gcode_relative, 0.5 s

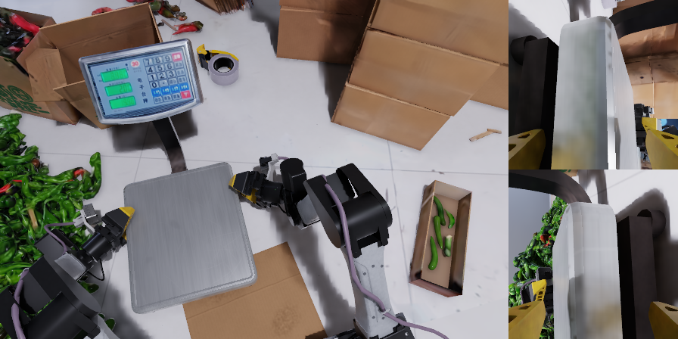R 453 -17 82, 52 79 -31, -6 -33 -94, 71. L 454 286 82, 61 -75 -23, -1 -31 95, 68. Camera 97 23 896, 44 -11 -89, -28 -96 -2

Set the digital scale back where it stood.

T1 G91 G1 X-5.6 Y15.8 Z-0.4 A4.4 B0.0 C2.0 S66.3
T2 G91 G1 X0.7 Y0.6 Z1.0 A-2.8 B-0.2 C-0.1 S67.8
